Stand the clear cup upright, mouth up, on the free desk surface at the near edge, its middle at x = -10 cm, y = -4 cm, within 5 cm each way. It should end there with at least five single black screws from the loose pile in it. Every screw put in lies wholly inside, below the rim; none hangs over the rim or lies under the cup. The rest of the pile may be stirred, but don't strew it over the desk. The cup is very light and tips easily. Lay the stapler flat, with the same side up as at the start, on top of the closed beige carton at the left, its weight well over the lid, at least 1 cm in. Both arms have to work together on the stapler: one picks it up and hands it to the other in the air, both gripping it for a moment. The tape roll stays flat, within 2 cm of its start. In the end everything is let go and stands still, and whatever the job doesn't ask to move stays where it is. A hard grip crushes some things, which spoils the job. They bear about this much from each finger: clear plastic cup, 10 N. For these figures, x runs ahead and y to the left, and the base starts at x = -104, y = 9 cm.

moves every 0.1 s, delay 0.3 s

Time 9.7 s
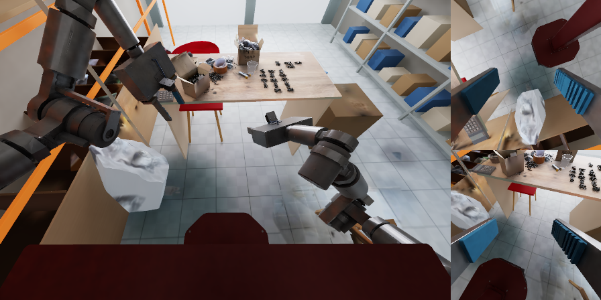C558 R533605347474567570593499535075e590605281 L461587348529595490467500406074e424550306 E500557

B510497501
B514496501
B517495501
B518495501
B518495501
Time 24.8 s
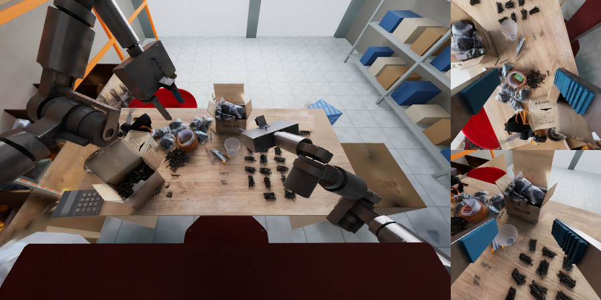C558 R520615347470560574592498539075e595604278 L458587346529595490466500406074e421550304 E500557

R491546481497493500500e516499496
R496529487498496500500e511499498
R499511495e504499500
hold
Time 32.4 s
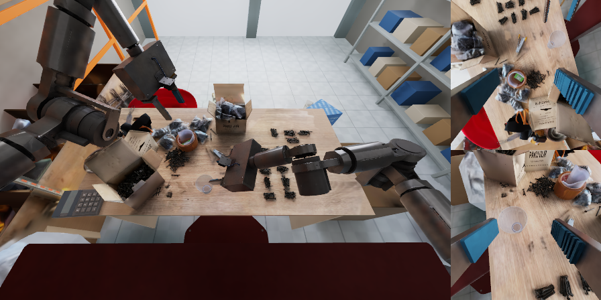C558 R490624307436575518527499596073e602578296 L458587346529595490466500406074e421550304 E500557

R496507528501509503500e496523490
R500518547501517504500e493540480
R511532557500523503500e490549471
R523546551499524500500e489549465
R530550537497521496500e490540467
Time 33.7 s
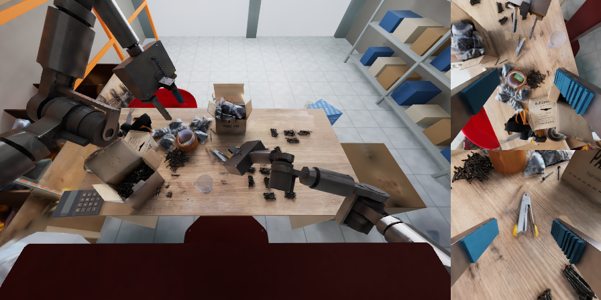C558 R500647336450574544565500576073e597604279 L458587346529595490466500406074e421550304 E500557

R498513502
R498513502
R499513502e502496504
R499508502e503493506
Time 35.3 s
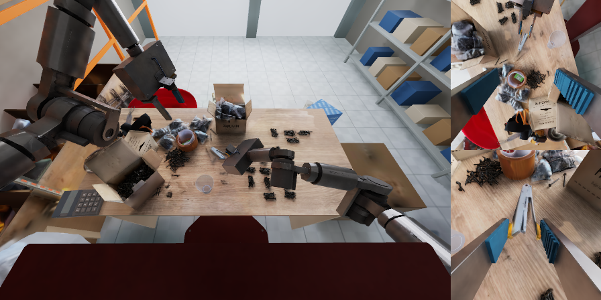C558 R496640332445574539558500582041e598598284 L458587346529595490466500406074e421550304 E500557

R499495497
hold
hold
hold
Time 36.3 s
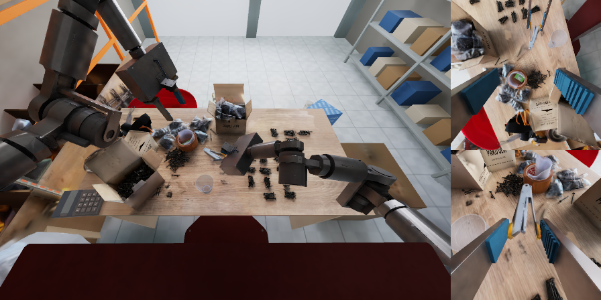C558 R493630326442574534550500587041e597594288 L461594346528596490465501407074e421555303 E500557

L545572461498511498500e505546487
L530547468498507498500e503529490
L512518486499503499500e501511496
L503502497
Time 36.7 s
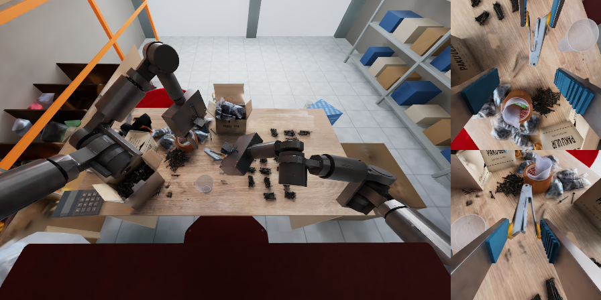C558 R493630326442574534550500587041e597594288 L480628335526596486450500413074e423572300 E500557

hold
hold
hold
L498498501500500500460
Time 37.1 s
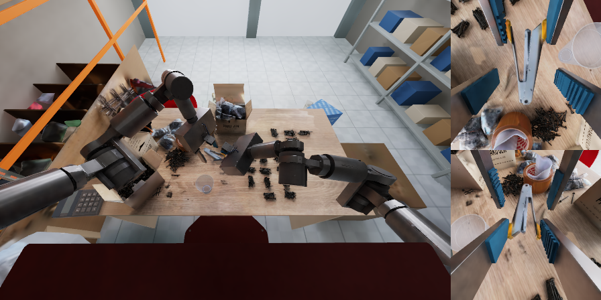C558 R493630326442574534550500587041e597594288 L484633331526595484448500415074e424578298 E500557

L496496502499499500460
L497497501499499500460
L499499500500500500461
L500500500500501500477
L500500500500500500478
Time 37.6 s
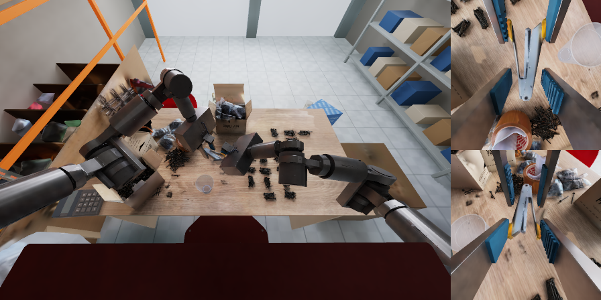C558 R493630326442574533549500587041e597594288 L483632332526595483448499414023e424577298 E500557

L500499500500500500478
hold
hold
hold
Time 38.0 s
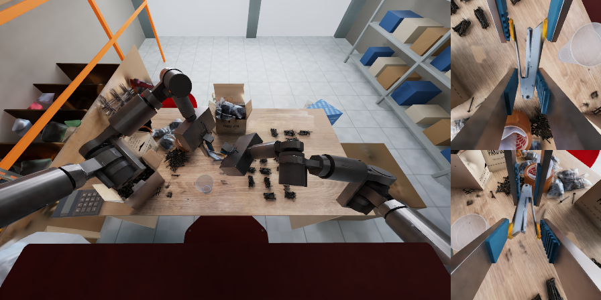C558 R493630326442574533550500587041e597594288 L483632332526595483448499414022e423577298 E500557

hold
hold
R500499500500500500533
R500500500500500500533
R500500500500500500523
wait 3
R512483493 L490487506
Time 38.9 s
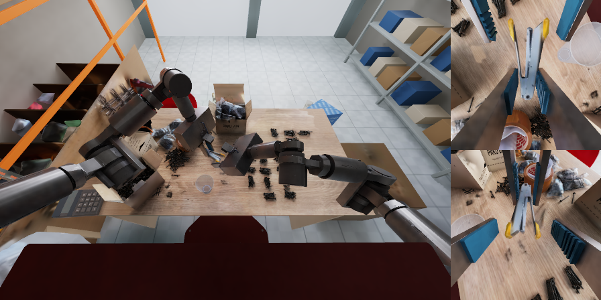C558 R493630326442574533550500587073e599593288 L483632332526595483448499415022e423576299 E500557

R525466485 L479474512
R532461488 L474469510
R534462495 L473469505
R534462496e516493500 L473470503
R534462496e513495499 L473470503
R534462495 L472470503e481483505
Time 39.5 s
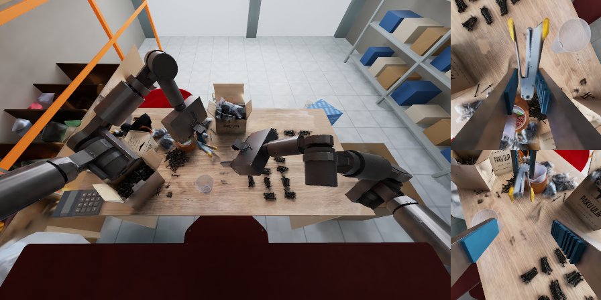C558 R506616321442574533550500587073e606589289 L473620335526595483448499415022e418571301 E500557

R534462495 L473469503
R519478498e504495502 L485482502
R504495500e495505499 L497496500
hold
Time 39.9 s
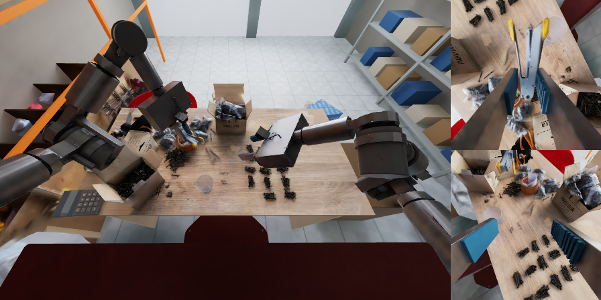C558 R521599319442574533550501587073e612585290 L461607336526595483448498414022e411566303 E500557

hold
hold
hold
L484504511500496500490e491500500
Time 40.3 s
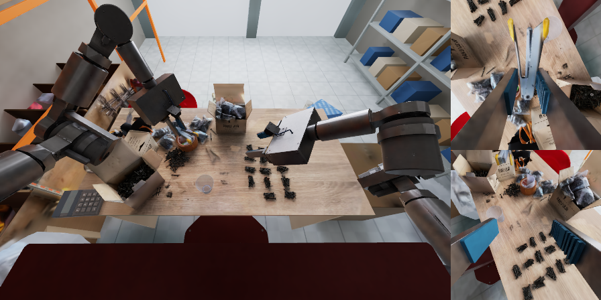C558 R522598318442574533550500587073e613584290 L460605337526595484449500414022e406564303 E500557

L441515533500486499490e468502497
L391525548499475499490e446503492
L360529542499470500490e436500486
L364525522500473501490e441498483
L406516506500483501490e461498486
L464505500500494501490e485498494
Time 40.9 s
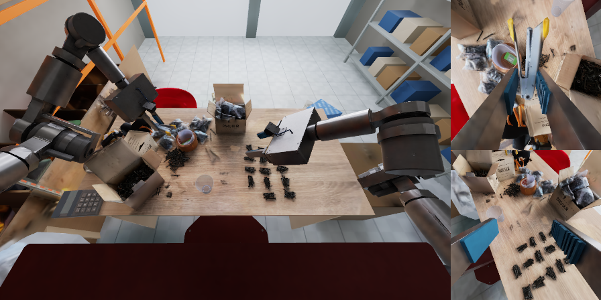C558 R522598318442574533550500587073e612584290 L419615353531595492477499403022e393564301 E500557

L494500500
hold
hold
hold
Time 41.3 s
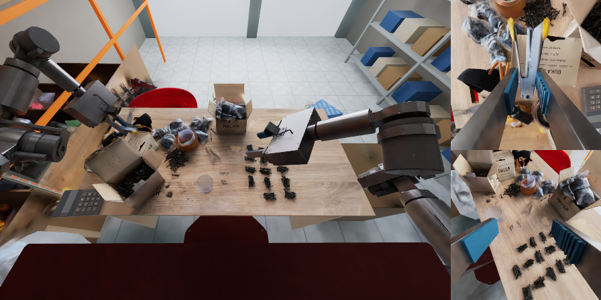C558 R522598318442574533550500587073e613584290 L396620354531595496491498400022e380564297 E500557

L502505500
L504511500
L504512500
L504513498
L505513499
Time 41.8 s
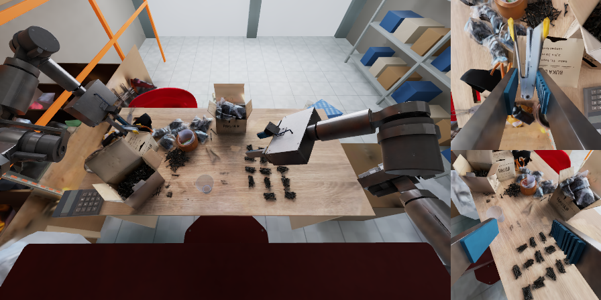C558 R522598318442574533550500587073e613584290 L396621354531595496491499400022e380565296 E500557

L505513499
L505513499
L502507499
L500502500500499500514
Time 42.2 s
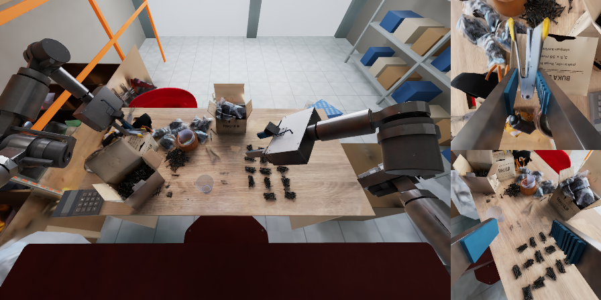C558 R522598318442574533550500587073e613584290 L398627354531595496491499400022e381569296 E500557

L500500500500499500512
L500500500500500500506
hold
hold
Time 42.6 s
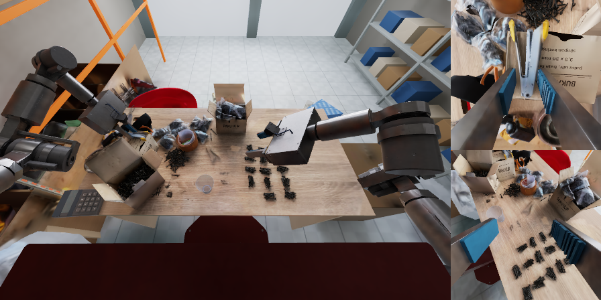C558 R522598318442574533550500587073e613584290 L399629354530595496491499400036e381571295 E500557

hold
L500479500
L500460500
L507456499
L514458497
L522461495500500500512
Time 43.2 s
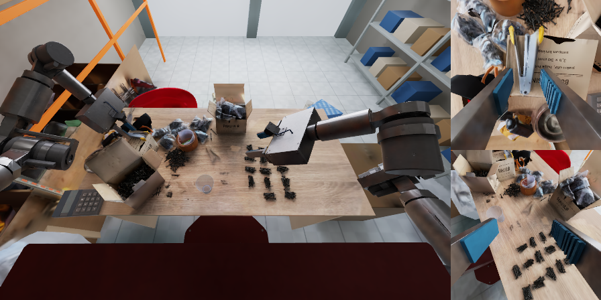C558 R522598318442574533550500587073e613584290 L399622353530595496491498400036e381568296 E500557

L527465493500500500512
L529466492500501500512
L529466492500500500509
L517480495
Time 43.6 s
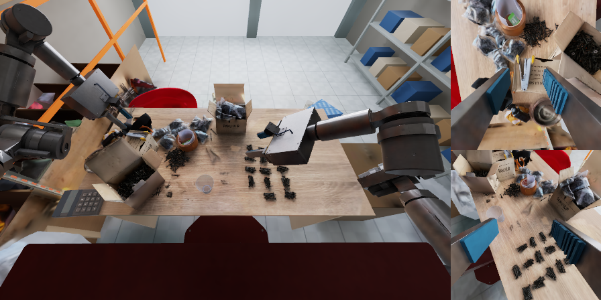C558 R522598318442574533550500587073e613584290 L407605351530595496492498400047e384562299 E500557

L505495499
hold
hold
hold
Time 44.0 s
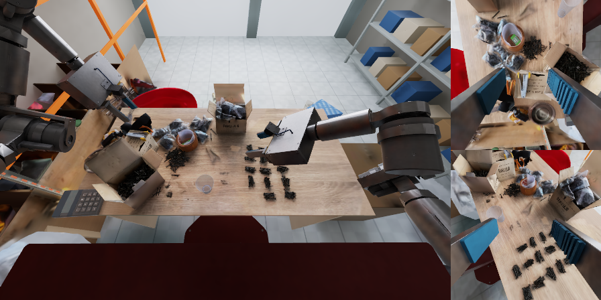C558 R522598318442574533550500587073e613584290 L416595350530595497492499400055e388559301 E500557

L501502500e500502500
L504508500500498503500e501506500
L509516499499495507500e503510500
L514524498499494509500e506514500
L519530496500493510500e508518499
L525534492500493510500e509521498
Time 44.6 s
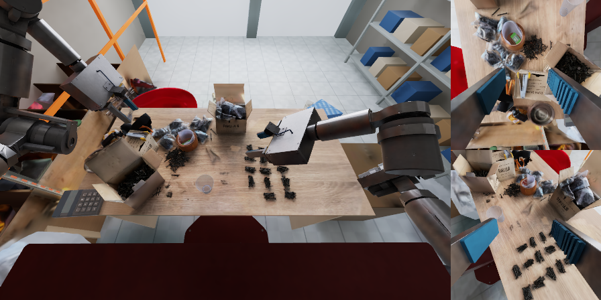C558 R522598318442574533550500587073e613584290 L417599350526597497497498400055e389562300 E500557

L530536487500494509500e510521498
L533536483500495508500e510521497
L534534479500497506500e510520496
L534532476501498504500e509520495
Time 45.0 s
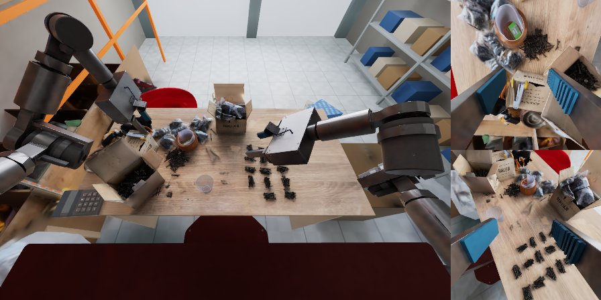C558 R522598318442574533550500587073e613584290 L427613347512599500509499400055e392570300 E500557

L530527476501498502500e507517495
L523519480e506512496
L513511487e505507498
L505504495e503502500
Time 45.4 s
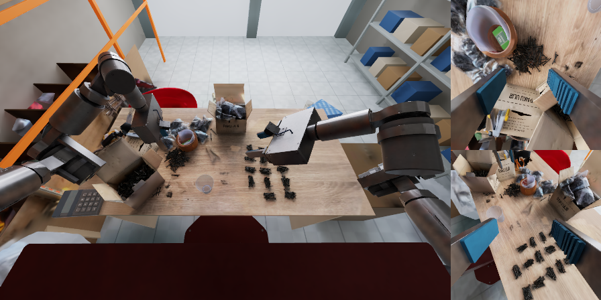C558 R522598318442574533550500587073e613584290 L441626337505600501514500401055e396578298 E500557

hold
hold
hold
hold
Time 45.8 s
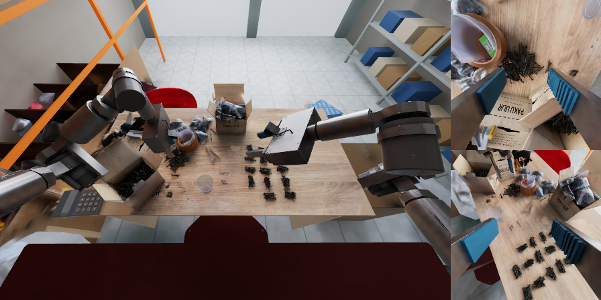C558 R522598319442574533550500587073e613584290 L445629334505600501513500401055e397581297 E500557

L503506501500502501500e504502500
L509523502500508502500e511510497
L515541501499515502500e518519493
L516549499499519503500e521523490
L515544497500518503500e520521490
L510530497500512502500e513514492
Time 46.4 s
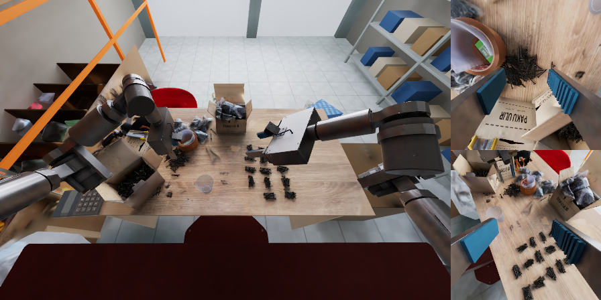C558 R522598319442574533550500587073e613584290 L448639335503600500501500400056e401585296 E500557

L504511499500504501500e505505497
hold
hold
hold
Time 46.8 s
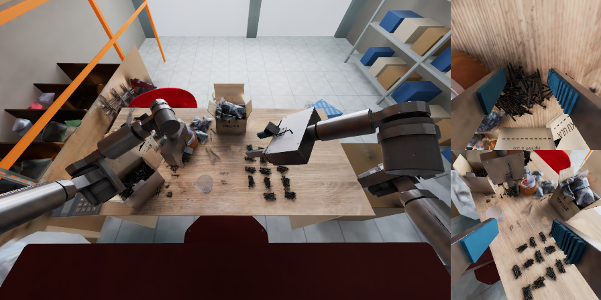C558 R522598319442574533550500587073e613584290 L452653333499600499483499402056e407591293 E500557

hold
L499500501
L499501502
L499501503
L499501503
Le505505496
L500501501e506507495
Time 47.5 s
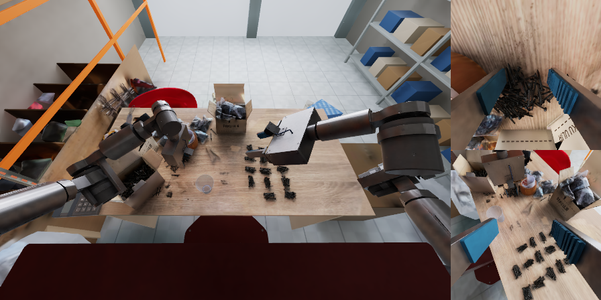C558 R522598319442574533550500587073e613584290 L452654334499600499483499402056e408591292 E500557

L500503500
L500503500
L500503500
L500503500
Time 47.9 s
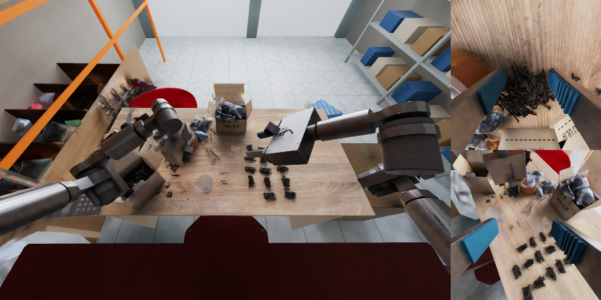C558 R522598319442574533550500587073e613584290 L452653335499600500483500401056e409592292 E500557

L500503500
hold
L500502500
L500503500
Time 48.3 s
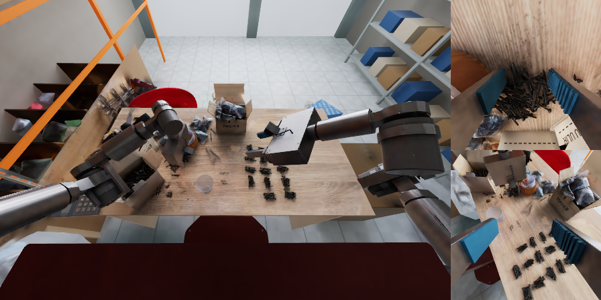C558 R522598319442574533550500587073e613584290 L452655335500600500483500401056e409593292 E500557

L500503500e503505496
L499503500e503505496
L500503500
L500500500
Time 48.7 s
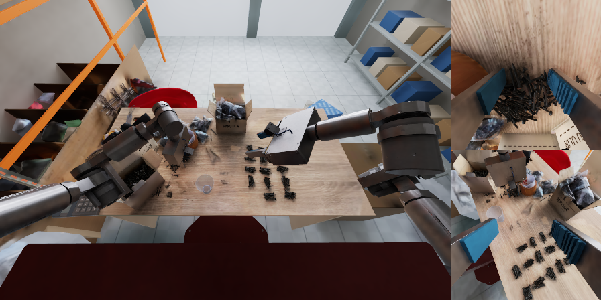C558 R522598319442574533550500587073e613584290 L452656335499600500483500402056e409593291 E500557

L500500500
L500500500
L500498500
L500498499
hold
L500500500500500500460
L500500500500500500460
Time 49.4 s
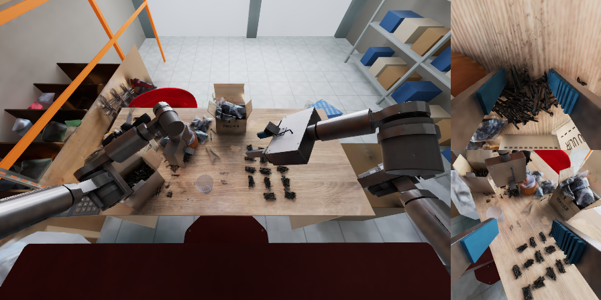C558 R522598319442574533550500587073e613584290 L453656336500600500483500401056e410594291 E500557

L499500500500500500466
L500500500500500500479
L500499500500500500492
L500499500500500500492
